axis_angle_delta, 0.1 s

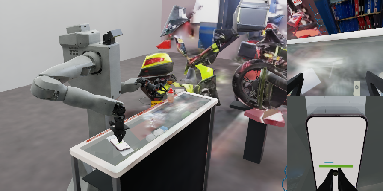R 356 -407 36, 0 -1 -100, 61 79 -1, 8. L 450 247 138, 93 1 -36, -11 -95 -30, 89. Camera 973 -1649 837, -33 88 -34, 94 35 0

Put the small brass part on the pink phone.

right position: 0.0 0.0 -0.2; rotation: 0.55 0.03 0.84 0.3; gripper: 0.0
left position: 0.2 0.0 0.2
